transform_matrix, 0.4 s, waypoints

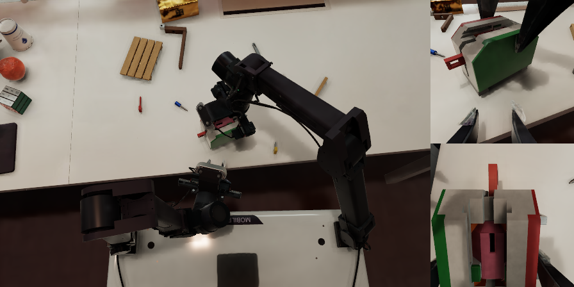R 314 15 83, -10 23 -97, 92 39 -1, 86. L 192 52 48, 92 -24 -31, -25 -97 0, 34. Camera -36 55 902, 33 0 -95, -3 -100 -1
right matrix: -0.374 0.922 -0.104 0.314 0.892 0.388 0.231 0.015 0.253 -0.007 -0.967 0.083; gripper: 0.086
left matrix: 0.305 -0.253 0.918 0.192 -0.076 -0.968 -0.241 0.052 0.949 0.004 -0.314 0.048; gripper: 0.034

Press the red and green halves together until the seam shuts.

right matrix: -0.376 0.922 -0.094 0.312 0.892 0.387 0.233 0.022 0.251 0.004 -0.968 0.063; gripper: 0.088
left matrix: 0.309 -0.245 0.919 0.193 -0.074 -0.969 -0.234 0.052 0.948 0.004 -0.318 0.048; gripper: 0.035
